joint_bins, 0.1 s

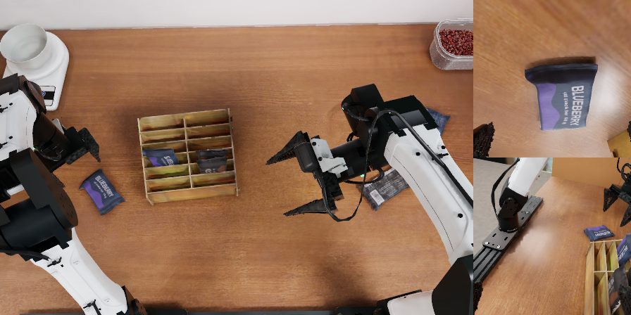R joints 13 91 73 -79 -72 -100, 218 -32 256, -25 92 -31, 96 29 6, 86. L joints 26 122 97 -78 4 -12, 321 390 70, -18 -16 -97, 62 -78 2, 86. Camera 15 35 901, 37 1 -93, -1 -100 -2

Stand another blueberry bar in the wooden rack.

128 128 128 128 128 128 255 128 128 129 128 128 128 255
